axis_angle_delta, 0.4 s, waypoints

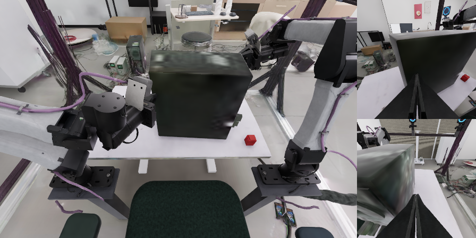R 365 -189 275, -2 97 -24, 100 2 2, 0. L 154 108 264, 88 -46 -10, -46 -89 -3, 0. Camera -209 43 565, 67 -2 -74, -2 -100 2

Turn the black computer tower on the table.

right position: -0.2 0.3 0.8; rotation: 0.81 0.58 0.05 3.3
left position: 0.2 -0.2 1.0; rotation: -0.97 -0.25 0.02 1.7
